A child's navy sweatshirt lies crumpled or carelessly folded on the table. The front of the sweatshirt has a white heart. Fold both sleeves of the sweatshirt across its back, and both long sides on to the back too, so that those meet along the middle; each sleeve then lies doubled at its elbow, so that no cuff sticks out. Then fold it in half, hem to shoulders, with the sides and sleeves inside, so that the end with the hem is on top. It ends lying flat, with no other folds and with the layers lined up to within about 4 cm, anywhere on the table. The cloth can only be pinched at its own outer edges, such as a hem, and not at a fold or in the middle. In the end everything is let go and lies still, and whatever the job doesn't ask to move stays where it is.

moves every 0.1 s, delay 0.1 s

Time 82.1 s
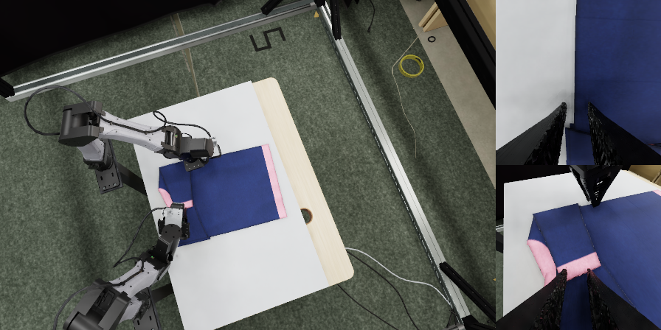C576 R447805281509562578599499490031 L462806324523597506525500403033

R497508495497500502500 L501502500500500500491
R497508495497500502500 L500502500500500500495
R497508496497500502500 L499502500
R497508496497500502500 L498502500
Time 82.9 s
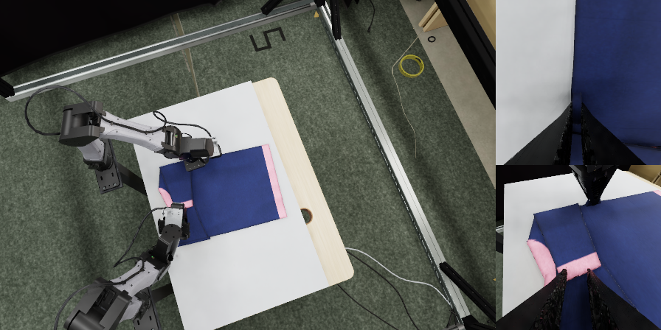C576 R447805281509561579599499490031 L463806325524597506525500403012

R498507495497500501500 L498502499500500501489
R498506496 L498502499500500501489
R498506496 L498501499
R498505496 L498502499
R498505496 L498502500
R498505496 L498501500
R498505496 L498501500
R498505496 L498501500
R498505496 L498501500
R498505496 L498501500
R498505496 L498501500
R498505497 L498501500
R498505497 L498501500
R498505497 L498501500
R498505497
R498505497 L498501500
R498505497
R498505497 L499494500501500501490
R498505497 L499487499503500502490
R498505497 L500472498506500502490
R498505497 L501458497509500503490
R498505497 L504454497509500501490
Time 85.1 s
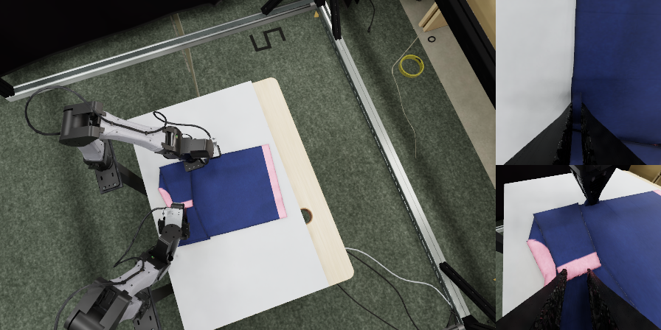C576 R447805281509561579599499490031 L461805324518598509524504403012

R498505497 L510446495510499498490
R498505497 L509442493512498498490
R498505497 L510441492512498498490
R498505497 L511443487514498498490
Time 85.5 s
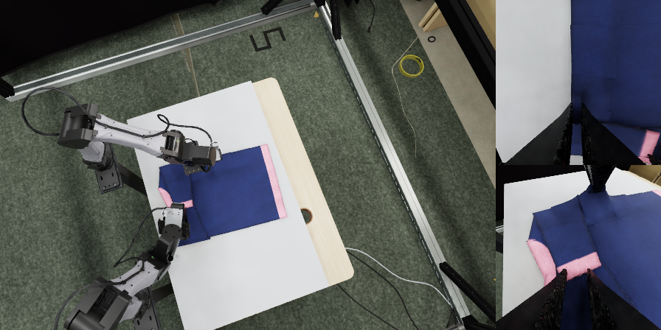C576 R447805281509561579599499490031 L463793320516597517521513403012

R498505497 L508448483515498500490
R498505497 L506457485514497500490
R498505497 L506466479515497500490
R498505497 L506471476516496500490
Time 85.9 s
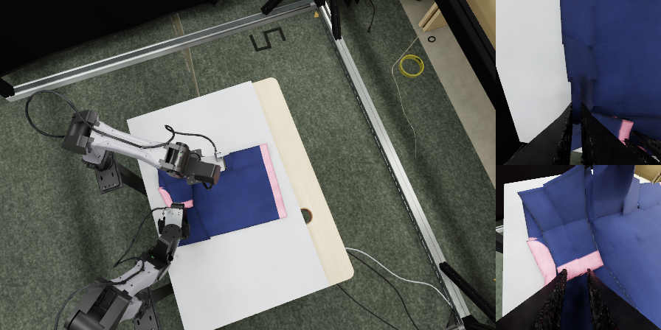C576 R447805281509561579599499490031 L466785313515595526520523405012

R498505497 L508474477514497499490
R498504497 L509483476513497498490
R498504497 L508490479513496498490
R498504497 L509492481512496497490
